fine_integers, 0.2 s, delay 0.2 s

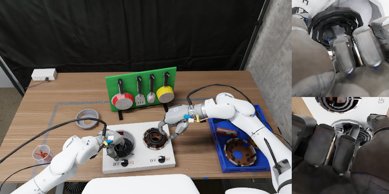R 418 -110 177, -17 17 -97, -69 -73 -1, 18, tips -60 -149 230, -56 -174 230, -30 -144 134, -9 -147 130, 10 -154 122. L 378 108 89, -14 4 -99, 97 -20 -15, 27, tips -61 150 223, -60 188 225, -30 153 127, -9 155 123, 10 161 115. Camera -88 3 1013, 66 -3 -75, -4 -100 0
41761,-10987,17733,-28094,11153,3391,1808,-5971,-14942,23029,-5610,-17411,23048,-2986,-14441,13378,-898,-14663,13040,1005,-15364,12242,37787,10845,8922,-23378,-19100,1291,2671,-6066,15029,22347,-6042,18782,22475,-2999,15330,12738,-908,15505,12347,1024,16076,11535

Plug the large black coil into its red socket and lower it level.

41694,-10510,17265,-28093,11147,3380,2428,-6026,-14838,23069,-5649,-17512,23084,-2978,-14425,13398,-900,-14667,13035,1005,-15364,12242,37871,10831,9496,-23401,-19134,1221,0,-6064,15030,22347,-6029,18753,22469,-2999,15330,12737,-904,15498,12357,1024,16076,11535
